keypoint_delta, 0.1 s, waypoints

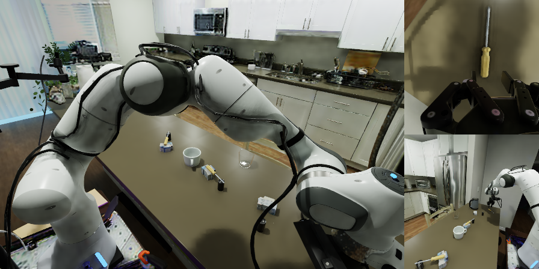R 330 564 249, 1 100 0, -1 0 100, 50. Camera 628, 1 49 87, 100 -2 0

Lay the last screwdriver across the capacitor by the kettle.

R499501499501500495499500504
